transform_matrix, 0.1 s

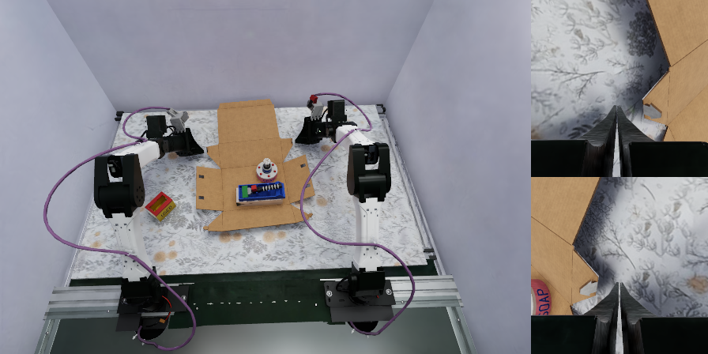R 564 -169 41, 47 70 -53, 53 -71 -46, 0. L 529 208 34, 55 -62 -56, -37 -78 50, 0. Camera -144 -28 913, 53 -1 -85, -3 -100 -1
right matrix: 0.700 0.534 0.475 0.564 0.063 -0.708 0.703 -0.169 0.712 -0.462 -0.530 0.041; gripper: 0.000
left matrix: 0.748 -0.366 0.554 0.529 0.072 -0.784 -0.617 0.208 0.660 0.501 -0.560 0.034; gripper: 0.000

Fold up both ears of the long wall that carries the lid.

right matrix: 0.703 0.539 0.464 0.563 0.070 -0.702 0.709 -0.167 0.708 -0.466 -0.531 0.035
left matrix: 0.743 -0.374 0.556 0.530 0.069 -0.783 -0.619 0.207 0.666 0.498 -0.555 0.037
